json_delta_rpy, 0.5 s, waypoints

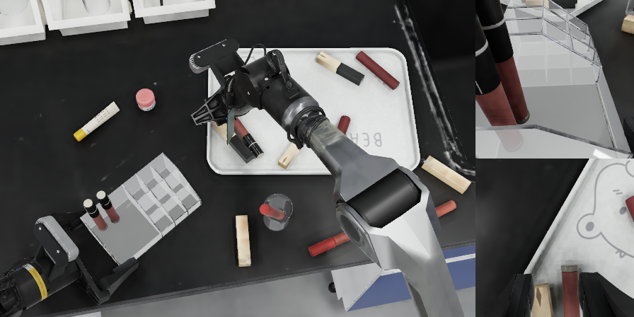R 513 -58 52, 36 21 -91, 40 -91 -5, 29. L 312 167 27, 47 -78 -41, -85 -52 1, 93. Camera 0 8 968, 41 -7 -91, -17 -99 0

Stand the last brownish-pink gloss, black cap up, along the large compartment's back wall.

{"right": {"position": {"x": 13.0, "y": -8.6, "z": 3.7}, "rotation": {"roll": -2.1, "pitch": -3.8, "yaw": 0.4}}, "left": {"position": {"x": 0.0, "y": 0.0, "z": 0.1}, "rotation": {"roll": 0.0, "pitch": 0.0, "yaw": 0.1}, "grip": 0.84}}
